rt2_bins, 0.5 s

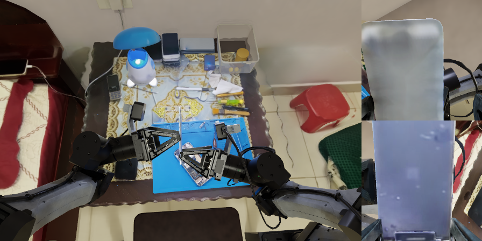R 229 -8 185, 31 95 7, 39 -6 -92, 60. L 266 18 216, 14 -99 9, -44 2 90, 89. Camera 74 15 731, 41 -3 -91, -6 -100 0

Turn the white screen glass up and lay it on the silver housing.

0 128 128 128 127 127 128 118 128 128 128 128 128 128 21
